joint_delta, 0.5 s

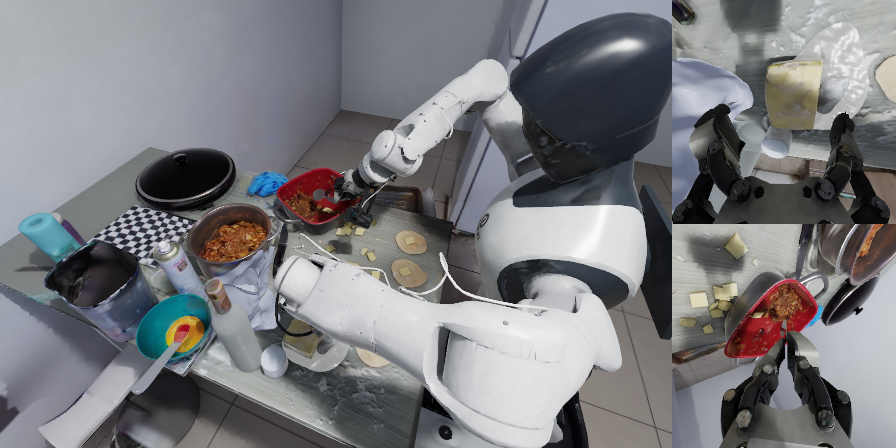R joints 51 -78 -28 -94 -12 -30 64, 508 -40 464, 61 -6 -79, 74 39 54, 2. L joints 122 48 -113 -95 27 -47 -11, 468 276 350, 19 -22 -96, -98 7 -21, 106. Camera 265 591 1045, 25 -65 -71, -93 -36 0

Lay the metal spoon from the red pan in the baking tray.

R554662496322404544506498 L488522527500498509525499
